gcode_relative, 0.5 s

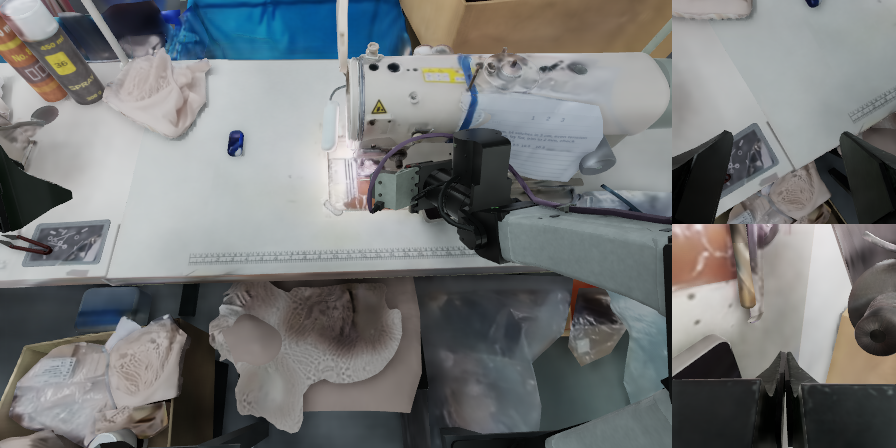R 467 -172 55, 76 28 -58, 59 5 80, 0. L 356 383 204, 71 -42 -57, -50 -87 2, 87. Camera 99 16 569, 44 -3 -90, -3 -100 1

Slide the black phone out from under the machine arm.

T1 G91 G1 X2.5 Y0.0 Z-12.7 A0.0 B-0.1 C-0.2 S0.5
T2 G91 G1 X0.0 Y0.0 Z0.0 A0.0 B0.0 C0.0 S87.0
